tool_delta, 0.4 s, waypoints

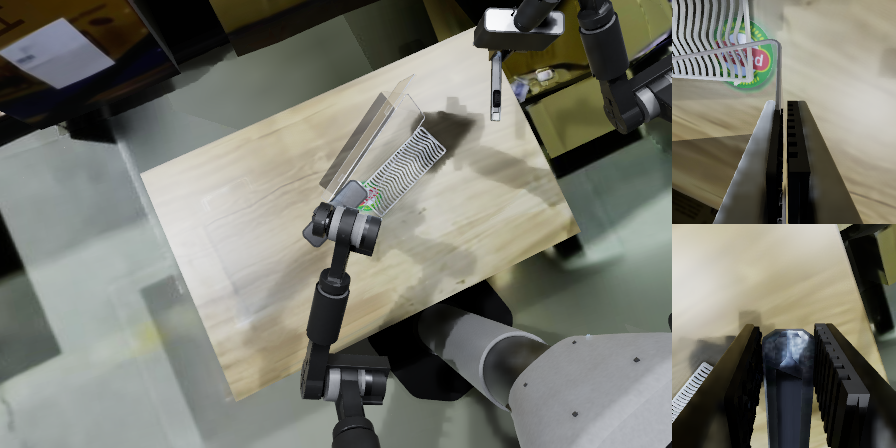R 346 985 444, -1 100 1, 100 1 -5, 21. L 18 1041 118, 13 98 17, -68 21 -70, 2. Camera 1169, 0 100 8, 100 0 0

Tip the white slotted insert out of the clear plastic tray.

R500500500500500500479 L516519496505524489498
